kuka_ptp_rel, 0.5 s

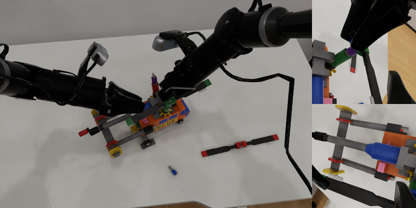R joints 22 122 -75 46 39 -44, 365 -43 179, 3 52 -85, 52 -74 -43, 18. L joints -13 124 -63 -83 67 108, 321 31 221, -11 -92 -38, -79 -15 59, 25. Camera 19 24 718, 51 -6 -86, -11 -99 0

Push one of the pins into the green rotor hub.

R: PTP_REL {A1 -1.54, A2 -3.43, A3 0.57, A4 -2.28, A5 2.77, A6 1.67}
R: GRIP(17.2)
L: GRIP(24.8)
